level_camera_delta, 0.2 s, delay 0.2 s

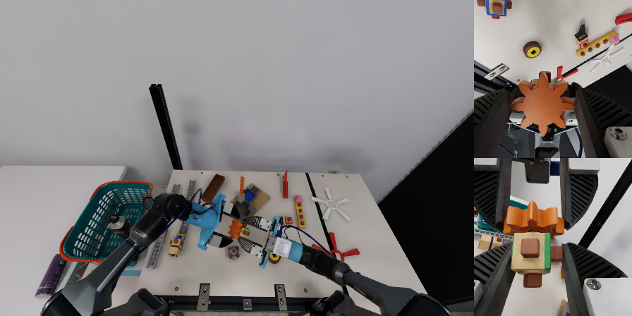R 39 637 286, -92 1 39, 35 -41 84, 43. L 4 615 282, 65 75 12, 32 -41 85, 60. Camera 853, 2 71 70, 100 -3 0

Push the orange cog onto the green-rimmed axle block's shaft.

R495471493506496509457 L509510493497499502459
